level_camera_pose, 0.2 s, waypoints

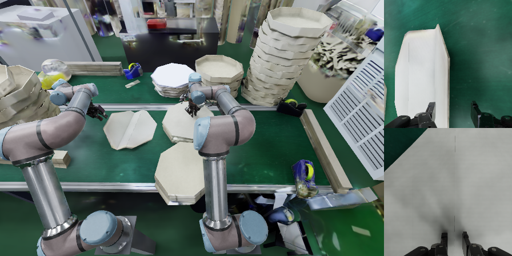R 19 869 837, -2 100 -1, -84 -2 -55, 23. L -601 849 781, 53 85 -6, -84 53 10, 53. Camera 970, 1 77 63, 100 -1 0
R505717459498600499416498445023 L350712445553585494416553510053

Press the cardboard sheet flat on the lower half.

R505719459499600498416498445023
